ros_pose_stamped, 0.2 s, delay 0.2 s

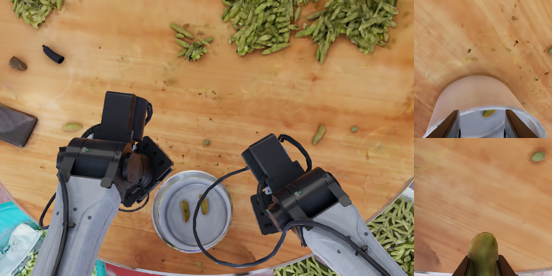R 264 -54 100, 6 3 -100, 32 -95 -1, 17. L 317 171 131, 12 -9 -99, 69 -71 15, 32. Camera 192 28 836, 26 6 -96, 2 -100 -6
right_pose: {position: {x: 0.2636, y: -0.0544, z: 0.0997}, orientation: {x: -0.987, y: -0.160, z: -0.031, w: 0.009}}
right_gripper: {position: 0.0168}
left_pose: {position: {x: 0.3171, y: 0.1713, z: 0.1312}, orientation: {x: 0.924, y: 0.376, z: 0.038, w: 0.066}}
left_gripper: {position: 0.0317}

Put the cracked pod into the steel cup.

right_pose: {position: {x: 0.2628, y: 0.0080, z: 0.1331}, orientation: {x: -0.990, y: -0.136, z: -0.042, w: 0.003}}
right_gripper: {position: 0.0136}
left_pose: {position: {x: 0.3532, y: 0.2274, z: 0.1078}, orientation: {x: 0.875, y: 0.482, z: 0.017, w: 0.050}}
left_gripper: {position: 0.0324}
